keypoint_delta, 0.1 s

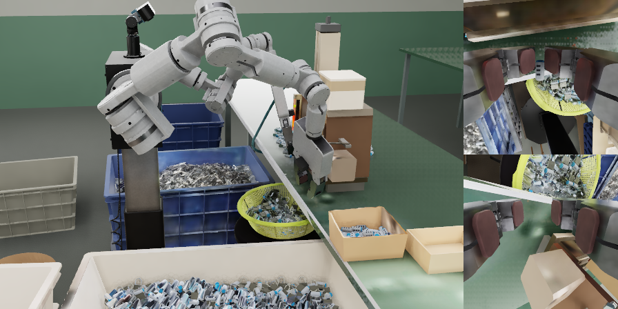R 253 691 1568, 5 84 54, -44 -47 77, 53. L 240 685 1899, 25 96 -14, -6 -13 -99, 17. Camera 769, 0 34 94, 100 0 0

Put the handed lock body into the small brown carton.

R468534593471477556473455526 L500498496500501505499500496
